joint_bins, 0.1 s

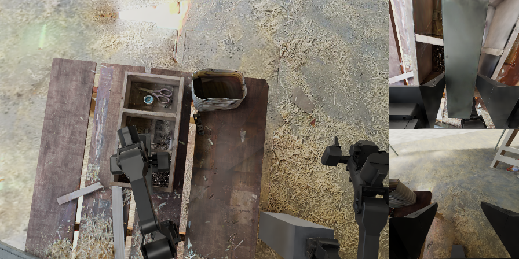R joints 0 69 74 -45 0 1, 351 -262 294, 77 -1 -64, -2 -100 -1, 86. L joints 24 86 69 -74 0 15, 230 362 136, -1 0 -100, 15 -99 0, 48. Camera 186 195 1480, 13 1 -99, 10 -100 1

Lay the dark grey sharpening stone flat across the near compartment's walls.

128 128 128 128 128 128 255 133 127 127 128 129 139 12
